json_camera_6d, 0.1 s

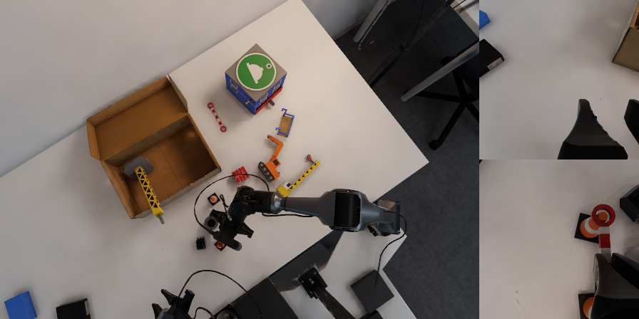R -42 238 1001, -24 57 78, -88 -46 7, 8. L -211 378 830, -67 -31 68, 54 -83 15, 35. Camera 1088, 0 -16 -99
{"right": {"position": [-0.042, 0.238, 1.001], "rotation": [-0.403, 0.677, -0.617, -0.884, -0.463, 0.069], "gripper": 0.008}, "left": {"position": [-0.211, 0.378, 0.830], "rotation": [-0.513, -0.464, -0.722, 0.538, -0.829, 0.151], "gripper": 0.035}}

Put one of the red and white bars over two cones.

{"right": {"position": [-0.041, 0.239, 1.008], "rotation": [-0.406, 0.675, -0.617, -0.882, -0.465, 0.072], "gripper": 0.000}, "left": {"position": [-0.211, 0.378, 0.830], "rotation": [-0.513, -0.465, -0.722, 0.538, -0.829, 0.151], "gripper": 0.036}}
